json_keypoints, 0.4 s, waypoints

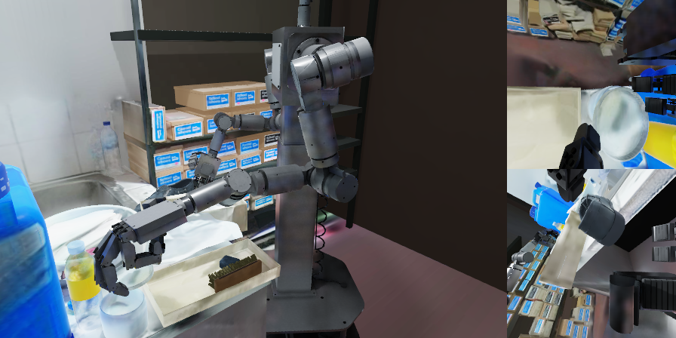R 399 -155 44, 22 98 0, 14 -3 99, 113, tips -60 -33 151, -97 -161 147, -73 -182 144, -6 -90 64. L 430 573 134, -1 -6 -100, 51 86 -6, 69, tips -57 75 134, -82 170 130, -44 166 130, -11 105 32. Base. Camera 222 1184 581, -5 -94 -34, -100 5 0
{"right": {"points": [373.1, -272.4, 44.5, 389.5, -153.4, -21.7, 408.5, -157.1, 109.6], "thumb": [-60.2, -33.2, 151.1], "index": [-97.0, -161.4, 147.1], "middle": [-73.0, -181.9, 143.7], "ring": [-5.7, -90.1, 63.8]}, "left": {"points": [431.8, 580.6, 253.5, 452.7, 611.8, 131.1, 407.4, 535.0, 136.4], "thumb": [-56.8, 74.8, 134.2], "index": [-81.7, 170.2, 130.4], "middle": [-44.2, 165.7, 129.5], "ring": [-11.1, 104.8, 32.0]}, "base": [0.0, 0.0, 0.000]}

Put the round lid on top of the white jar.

{"right": {"points": [373.1, -272.4, 44.4, 389.5, -153.3, -21.9, 408.5, -157.2, 110.1], "thumb": [-60.0, -33.8, 151.0], "index": [-97.2, -161.7, 147.1], "middle": [-73.2, -182.2, 143.6], "ring": [-5.7, -90.1, 63.9]}, "left": {"points": [452.3, 616.7, 223.6, 471.6, 647.3, 101.0, 427.8, 570.8, 106.9], "index": [-81.6, 170.0, 130.4], "middle": [-44.3, 165.8, 129.5], "ring": [-11.1, 104.8, 32.2]}, "base": [0.0, 0.0, 0.001]}
